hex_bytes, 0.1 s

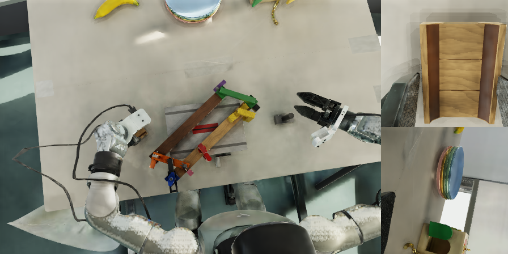R 290 663 174, -81 34 49, -29 -94 18, 74. L -177 807 106, 13 98 12, 62 2 -79, 46. Camera 833, 0 99 16, 100 0 0

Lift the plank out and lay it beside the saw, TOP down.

80080080080080080014E7F680281F800800800FDF
